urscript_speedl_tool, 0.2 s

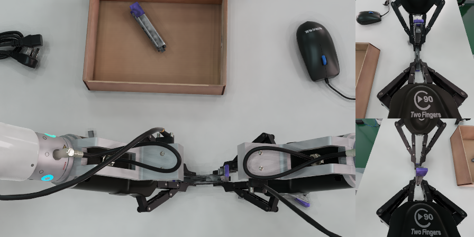R 62 810 106, -67 74 0, 0 0 100, 16. L 10 813 105, 66 75 0, 0 0 -100, 13. Camera 847, -1 97 25, 100 1 0

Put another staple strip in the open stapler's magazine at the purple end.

speedl(in_tool([-0.002, 0.000, 0.001, 0.00, 0.00, 0.00]), a=5) # right
rq_move(255) # right
speedl(in_tool([0.006, 0.003, 0.002, 0.00, 0.00, 0.00]), a=5) # left
rq_move(196) # left
